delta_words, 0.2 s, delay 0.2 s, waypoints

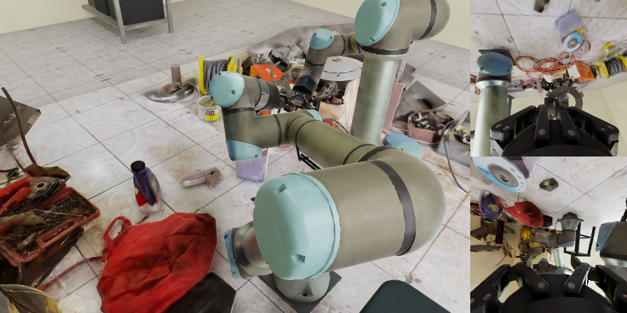R 193 578 960, -38 19 -90, 92 11 -37, 87. L 151 474 872, 55 45 70, -73 -15 67, 17. Camera 884, 0 62 79, 100 -1 0

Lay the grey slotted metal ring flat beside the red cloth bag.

R right 19 down 9 away 39 tipaway 16 cw 4 tipright 13 open 1 L right 0 tipaway 0 close 17
